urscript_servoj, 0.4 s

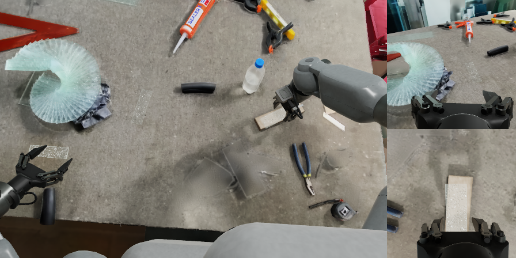R joints 33 59 -112 69 24 2 -48, 545 -256 41, 1 1 -100, 86 52 1, 60. L joints 96 -68 -89 -116 -5 28 72, 300 453 233, 77 -30 -57, -38 -92 -3, 89. Camera 112 42 1087, 32 2 -95, 6 -100 0
servoj([0.5764, 1.0225, -1.9495, 1.2058, 0.4264, 0.0431, -0.8303]) # right
rq_move(84) # right
servoj([1.6670, -1.1862, -1.5558, -2.0223, -0.0893, 0.4968, 1.2613]) # left
rq_move(0) # left

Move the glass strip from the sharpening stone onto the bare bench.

servoj([0.5651, 1.0284, -1.9521, 1.1972, 0.4230, 0.0406, -0.8257]) # right
rq_move(170) # right
